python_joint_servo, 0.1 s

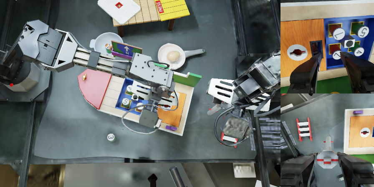R joints 32 -14 19 0 84 -38, -154 -231 218, -1 0 -100, 33 94 -1, 38. L joints -12 41 -33 0 91 92, -102 -20 90, 3 15 -99, 26 95 15, 33. Camera -313 20 825, 30 -1 -95, 0 -100 1
right.servo_j([0.552, -0.239, 0.328, 0.008, 1.460, -0.663])
right.gripper.move(0.038)
left.servo_j([-0.211, 0.715, -0.569, -0.006, 1.585, 1.602])
left.gripper.move(0.033)

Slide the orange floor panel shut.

right.gripper.move(0.027)
left.servo_j([-0.215, 0.738, -0.586, 0.004, 1.579, 1.614])
left.gripper.move(0.032)
